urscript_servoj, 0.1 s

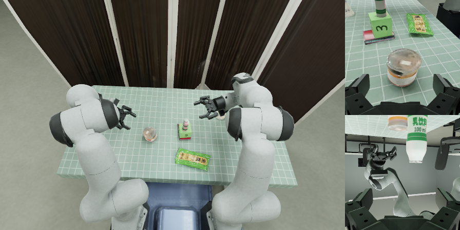R joints 5 30 -17 -108 69 72 -12, 510 -96 233, -31 94 -14, -95 -32 -3, 85. L joints 21 28 4 -113 -43 92 107, 471 290 130, -21 -84 -50, -97 24 1, 85. Camera -126 46 1135, 55 0 -83, 4 -100 2
servoj([0.0911, 0.5322, -0.3024, -1.8936, 1.1976, 1.2603, -0.2141]) # right
rq_move(1) # right
servoj([0.3712, 0.4916, 0.0769, -1.9754, -0.7579, 1.5978, 1.8652]) # left
rq_move(1) # left

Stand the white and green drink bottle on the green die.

servoj([0.0917, 0.5204, -0.3072, -1.9016, 1.1687, 1.2386, -0.1890]) # right
rq_move(0) # left
